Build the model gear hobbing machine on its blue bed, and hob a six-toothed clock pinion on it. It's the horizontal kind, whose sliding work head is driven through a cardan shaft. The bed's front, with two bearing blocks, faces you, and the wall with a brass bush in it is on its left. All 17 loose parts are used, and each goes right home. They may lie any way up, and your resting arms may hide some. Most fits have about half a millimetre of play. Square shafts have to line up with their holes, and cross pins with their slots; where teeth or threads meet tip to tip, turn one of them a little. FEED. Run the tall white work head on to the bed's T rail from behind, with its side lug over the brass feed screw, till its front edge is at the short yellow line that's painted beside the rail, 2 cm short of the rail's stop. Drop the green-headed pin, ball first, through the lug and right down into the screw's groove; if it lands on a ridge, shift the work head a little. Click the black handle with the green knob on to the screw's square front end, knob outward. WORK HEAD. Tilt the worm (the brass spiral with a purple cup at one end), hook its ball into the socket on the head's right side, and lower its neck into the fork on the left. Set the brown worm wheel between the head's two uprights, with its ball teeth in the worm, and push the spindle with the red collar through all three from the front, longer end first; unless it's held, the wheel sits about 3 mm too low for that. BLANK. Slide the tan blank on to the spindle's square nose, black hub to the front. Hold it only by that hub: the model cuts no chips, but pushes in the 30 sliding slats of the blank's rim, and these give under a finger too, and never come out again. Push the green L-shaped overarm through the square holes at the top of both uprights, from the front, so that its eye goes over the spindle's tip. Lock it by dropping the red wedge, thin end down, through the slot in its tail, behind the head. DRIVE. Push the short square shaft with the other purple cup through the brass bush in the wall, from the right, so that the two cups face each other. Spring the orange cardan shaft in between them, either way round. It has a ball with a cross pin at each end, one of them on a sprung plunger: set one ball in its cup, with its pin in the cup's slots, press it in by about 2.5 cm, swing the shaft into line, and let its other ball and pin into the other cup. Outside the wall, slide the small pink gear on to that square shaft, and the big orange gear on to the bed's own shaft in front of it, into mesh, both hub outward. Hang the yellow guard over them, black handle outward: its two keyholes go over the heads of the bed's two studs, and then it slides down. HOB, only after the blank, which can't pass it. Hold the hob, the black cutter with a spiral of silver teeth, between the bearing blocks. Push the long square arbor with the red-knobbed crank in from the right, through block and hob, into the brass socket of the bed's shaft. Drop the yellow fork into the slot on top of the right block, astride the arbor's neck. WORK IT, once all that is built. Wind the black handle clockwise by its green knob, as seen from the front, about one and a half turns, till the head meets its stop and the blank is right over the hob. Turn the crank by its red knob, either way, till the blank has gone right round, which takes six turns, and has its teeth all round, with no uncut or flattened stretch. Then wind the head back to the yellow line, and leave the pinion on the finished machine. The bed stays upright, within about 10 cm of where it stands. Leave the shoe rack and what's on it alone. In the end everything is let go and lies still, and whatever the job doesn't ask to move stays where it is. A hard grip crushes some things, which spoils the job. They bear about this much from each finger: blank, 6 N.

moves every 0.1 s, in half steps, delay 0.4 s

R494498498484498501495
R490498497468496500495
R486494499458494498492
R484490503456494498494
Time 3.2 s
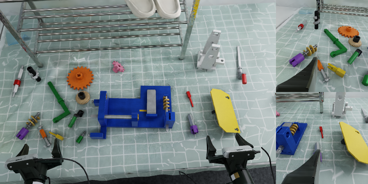C565 R570697301493537593600502507096 L418693295487535593599496515095

R484492505456496500491
R484494507456498502494
R481498511456498500492
R479500513456496500494
R479502517456496498491
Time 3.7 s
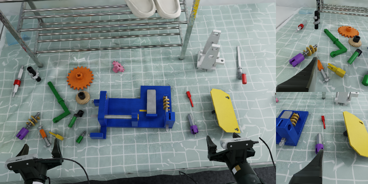C565 R568697300491558581600501510084 L418693295487535593599496515095

R477504519454496496494
R477508521454494496492
R475512521456496496494
R475516521456496494491
R473518521456494494494
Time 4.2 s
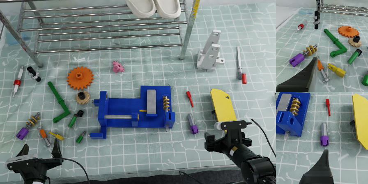C565 R564696303491580559599504510071 L418693295487535593599496515095

R473524523456494492492
R473526523456494492494
R475530521458496492491
R477528517462496494494
R479524513470496494500
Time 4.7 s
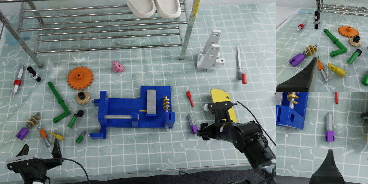C565 R560700308494595531599502513057 L418693295487535593599496515095

R484520507474498497494
R486518503478498497494
R488516501480498497500
R488514501482498497500
R488514501484498497500
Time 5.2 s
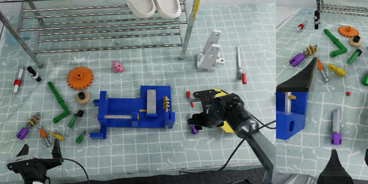C565 R555706313499600506599500516047 L418693295487535593599496515095

R488514501484500497500
R490510499486500497500
R492504498492500500500
R496500496
R496498498
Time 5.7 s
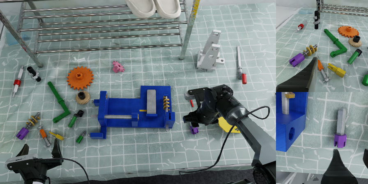C565 R554710314501600494598500517043 L418693295487535593599496515095

R496498498
R496498496
hold
hold
hold
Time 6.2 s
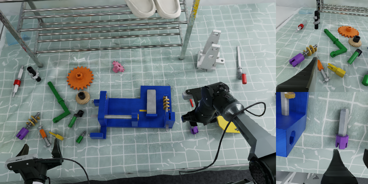C565 R553711314502600491598500518043 L418693295487535593599496515095

hold
hold
R502520500502500498500
R506540498506500496500
R506538498506500496500
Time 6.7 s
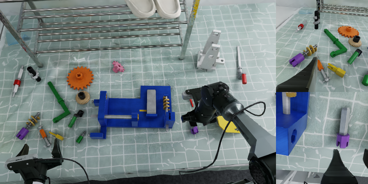C565 R553710314502599490598500518043 L418693295487535593599496515095

R504540498
R506538500
R506538498
R506534498
R504530498
R504526500502498500500
R504524500
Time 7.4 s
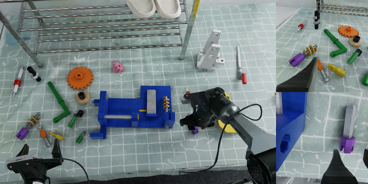C565 R552717312502599490599499517043 L418693295487535593599496515095

R502524498
R502522498
R502514498
R502508498500500500500
R502504498
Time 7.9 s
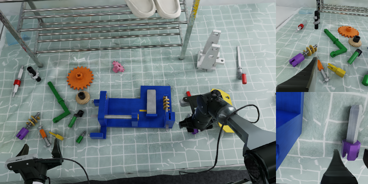C565 R552722312503599490599499517043 L418693295487535593599496515095

R502504498
R502504498
R502504500
R502504500
R502504498
R500504498
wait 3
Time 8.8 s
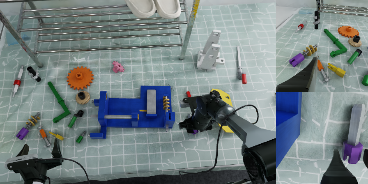C565 R553723311503599490599499517043 L418693295487535593599496515095

hold
R502500500500500500460
R502500500500500500460
R502500500500500500473
R500500500500500500475
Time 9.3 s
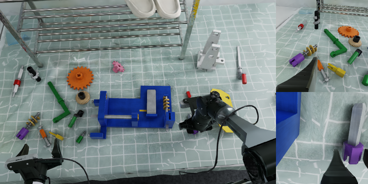C565 R553724311503599490599499517043 L418693295487535593599496515095

R500500500500500500475
R500500500500500500475
R503452488
R507406478502498496490
R503384490506490494490
R495384510508480492490
R486418537515470489490
R479448553519462485490
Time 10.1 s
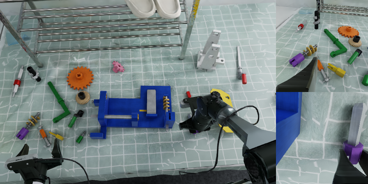C565 R553721311502600491599499517026 L418693295487535593599496515095

R473468561521458483490
R471478563519456483490
R465482562521456483490
R459484562521456485490
R451486561523456485490
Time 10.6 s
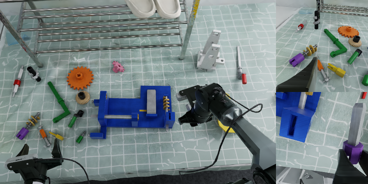C565 R549705315508600500594493534026 L418693295487535593599496515095

R447486563523456485490
R441484561523456487490
R437484559523456487490
R431484556525456487490
R427484552525456489490
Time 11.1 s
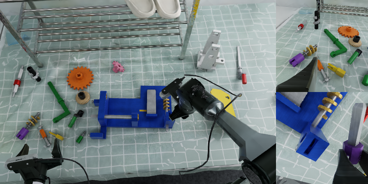C565 R541704325516598514578479559026 L418693295487535593599496515095

R421484548525456489490
R417484546525456489490
R412484541525456489490
R410482537525456489490
R436482529518470495490
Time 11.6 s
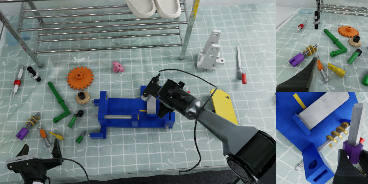C565 R527703335517594531554465577026 L418693295487535593599496515095

R437484523518470495490
R427486520518468495490
R441486517516474497490
R435488513516474497490
R433490510516474497490
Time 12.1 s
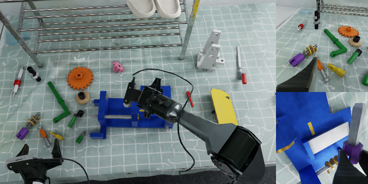C565 R512704340512588545528453584026 L418693295487535593599496515095

R437490511516474497490
R441494509514480499490
R451496511510488501490
R457496512508494502490
R465494512508496502490
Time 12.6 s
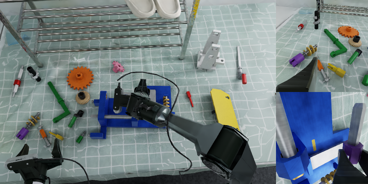C565 R500705341507584553510446584026 L418693295487535593599496515095

R469490510508496502490
R474490509508498504490
R476488509508500504490
R475490511508500504490
R473490511508498504490
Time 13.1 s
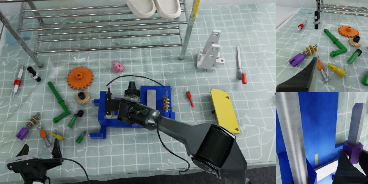C565 R492708341504583556502444583026 L418693295487535593599496515095

R479486509506500504490
R485484509506500504490
R489482509506500504490
R491482510506500504490
R491482510506500504490
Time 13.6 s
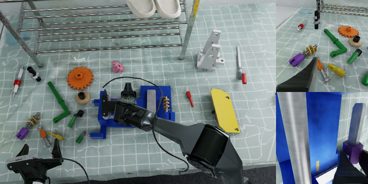C565 R489710341504582557501443582026 L418693295487535593599496515095

R491482510506500504490
R492484508504502504490
R494488506
R496492502
hold
hold
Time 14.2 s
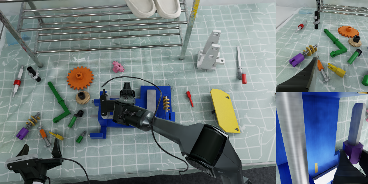C565 R488709341503582558501442582026 L418693295487535593599496515095

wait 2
R502502496498502498490
R499504490496504496490
R493506490496502496490
R488508491496500496490
R492508494
R494504498498500498490
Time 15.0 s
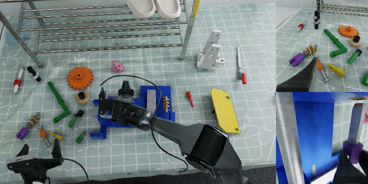C565 R486707342501581559502441581026 L418693295487535593599496515095

R494502500500498500490
R496502500
hold
hold
hold
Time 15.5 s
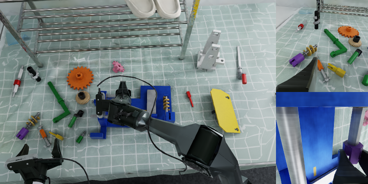C565 R484707341502581559502441581026 L418693295487535593599496515095

R494502498
R488502495500498502490
R488502495
R486500495498498502490
R480500493500496504490
R484500493
R488500493
R486500493
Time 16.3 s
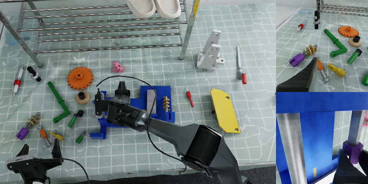C565 R483707341502581559502441581026 L418693295487535593599496515095

R482500493
R480500493496498502490
R478500491
R480500491494500500490
R478498491494500500490
R482498491494498500490
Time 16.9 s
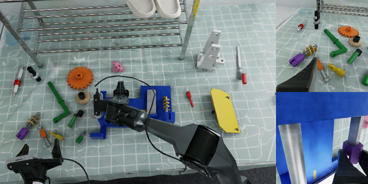C565 R482708342501581559502441581026 L418693295487535593599496515095

R482500491494498502490
R480500491494498502490
R480500491494498502490
R480500491494498502490
R478500491494500500490
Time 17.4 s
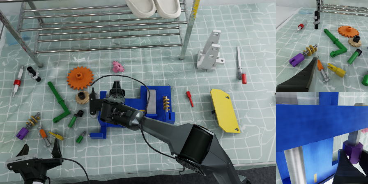C565 R479707342502582558502442582026 L418693295487535593599496515095

R480500491494500500490
R482500491
R483500489
R482500491
R481500489
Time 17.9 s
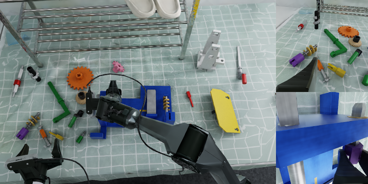C565 R475708342501583556502444583026 L418693295487535593599496515095

R480500491
R484500491
R483498489498496504490
R477498489498494508490
R473496489500494508490
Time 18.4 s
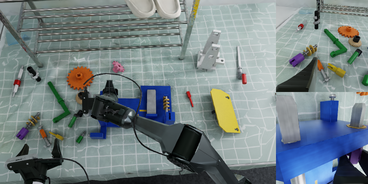C565 R472708342502583555502445583026 L418693295487535593599496515095

R469496486499492510490
R465494486499492510490
R467494486499492510490
R467494486499492510490
R473496489499492510490
R478496491500494508490
R482498493500496506490
R488500495
R492500498498498504490
R496502500498498502490
R502502502500498500490
R504504502
R508506502498500498490
R512506505498502496490
R506502502498502500490
R500500500498500502490
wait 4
R498500498500500500514
R496500496500500500511
R498500496500500500508
R498500496
hold
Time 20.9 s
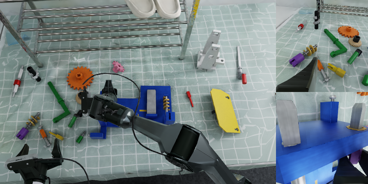C565 R472707342503584555502445584026 L418693295487535593599496515095

hold
R509478480494498502500
R520456465488498503500
R537468476477498513500
R550488497471498522500
R561508513468502530500
R561514521472504537500
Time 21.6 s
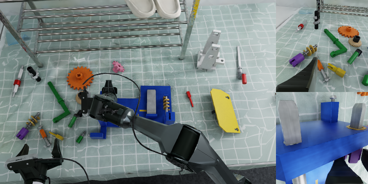C565 R472706341502584554502446584036 L418693295487535593599496515095

R557504521478508541506
R553496521484510543506
R555488527490516544505
R556484531496520544500
R558484537502526540500
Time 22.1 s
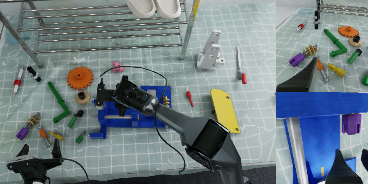C565 R484705340488593535511466593038 L418693295487535593599496515095

R560484543506530538500
R562486547508534534500
R565488550510536531500
R567490550513540527500
R571492550513542523500
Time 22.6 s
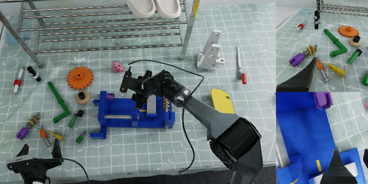C565 R496705346467589532532478592043 L418693295487535593599496515095

R576494548513544523506
R578496548513548521506
R580500546515548519500
R582500544515548517500
R558498531511534513500
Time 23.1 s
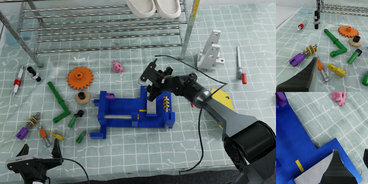C565 R510704355462580547559482579045 L418693295487535593599496515095

R559502527509534511500
R567508530509536511500
R555506523508530508500
R561506523512532509500
R569512526512538509500
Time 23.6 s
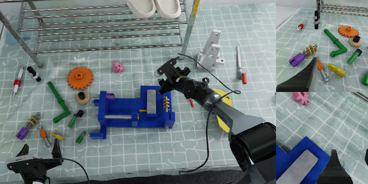C565 R525706363470572562580483558049 L418693295487535593599496515095

R581516528515544511505
R587518529515546511505
R587518525517546511509
R585518523519544511507
R585514519521542511500
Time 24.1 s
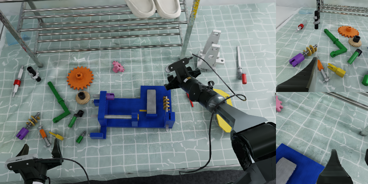C565 R536706368481566573591484538050 L418693295487535593599496515095

R583510514523540511500
R578506508524536509500
R566502506522530507500
R556500503520524505500
R546500498516520503500
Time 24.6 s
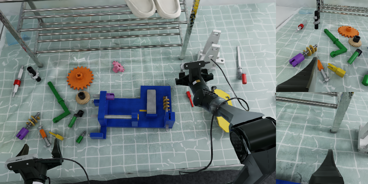C565 R553709373501555584599489507059 L418693295487535593599496515095

R540502496514516503500
R532502496512512503500
R528504495510512503500
R524502495508510500500
R524502495508508500500
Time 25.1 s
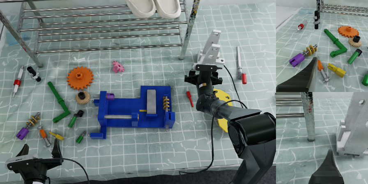C565 R564709375514544589599494487059 L418693295487535593599496515095

R526504493506510502500
R524506493506508502500
R514506495504506500500
R510506495
R506504496
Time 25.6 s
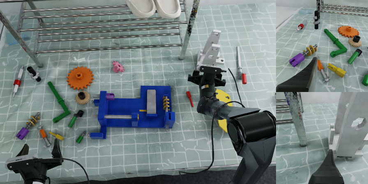C565 R569708375520538590598497480059 L418693295487535593599496515095

R506506496
R504506496
R504506496
R504504496
hold
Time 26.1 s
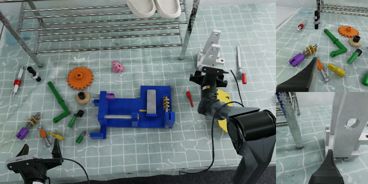C565 R570708375522537591597498477059 L418693295487535593599496515095

hold
hold
hold
R499510518488496503490
R500520534476494505490
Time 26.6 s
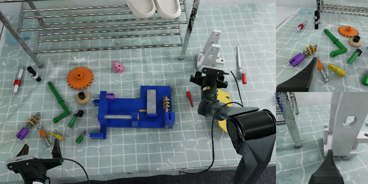C565 R571709374523536590597498476059 L418693295487535593599496515095

R500524546474490507494
R496524546476488503500
R496520536482490503500
R494516532490492499500
R497512526496494500500
R497508524
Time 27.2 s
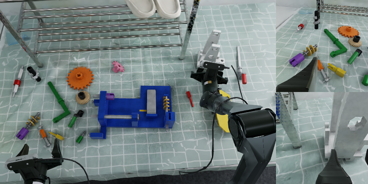C565 R572712379520546587598499478049 L418693295487535593599496515095

R497506522
R497504522498498502500
R497502520
R501500512500500502500
R506498506502502502500
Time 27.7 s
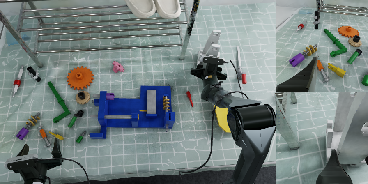C565 R572716384518550585598499480049 L418693295487535593599496515095

R504496504
R502494504
R502494504
R502494504
R502494504
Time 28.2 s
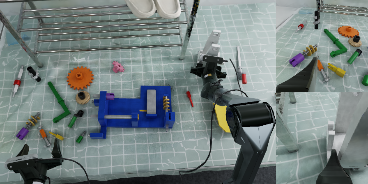C565 R573717386518551584598500480049 L418693295487535593599496515095

R500496504
R500496504
R500494504
R500496504
R500496504
R500496502
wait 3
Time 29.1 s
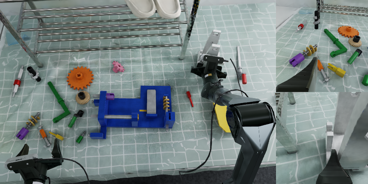C565 R573717386518550585598500479049 L418693295487535593599496515095

R500500500500500500460
R498500500498500500460
R500500500500500500460
R498500500500500500460
R498500500500500502460
hold
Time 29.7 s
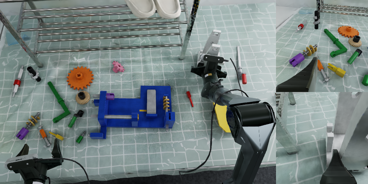C565 R573716386518550585598500479044 L418693295487535593599496515095

R500460500
R502420502500500498490
R498398506508510498490
R497378516522522499490
R501398514526536501490
R504426502522542499490
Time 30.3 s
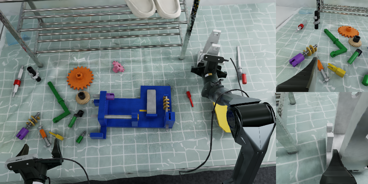C565 R573716386517552584598500480044 L418693295487535593599496515095

R513454485514548499490
R516472471506550498490
R516494461498548498490
R511510452492544498490
R508504466494528498490
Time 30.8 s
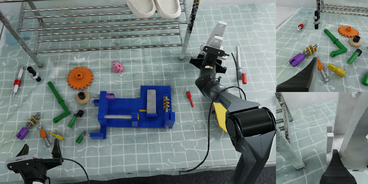C565 R572703386531547582593503463044 L418693295487535593599496515095

R505508476496518498490
R505510486500512498490
R502508492502510498490
R500508496502506498490
R500504500
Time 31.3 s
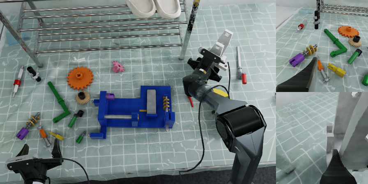C565 R573706379552551569579501439044 L418693295487535593599496515095

R500502502
R502498502504500496490
R502498504506500494490
R502498504504500494490
R502502502504500494490
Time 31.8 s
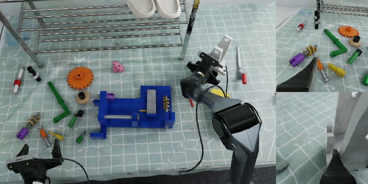C565 R574711377555552565576500435044 L418693295487535593599496515095

R502496500504498494490
R502490500504498494490
R502486500504498494490
R502486500504500494490
R502486500502500494490
